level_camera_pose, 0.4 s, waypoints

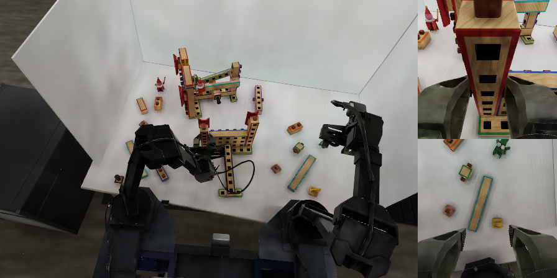R 422 730 387, 8 98 18, 93 -1 -37, 55. L -10 865 511, -3 36 93, 100 -3 4, 31. Camera 996, 1 87 50, 100 -1 0
R605682347508598518593499463055 L497716378497536593600497504031

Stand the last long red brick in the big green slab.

R605682347508598518593499463056 L498717381499547588600498503000
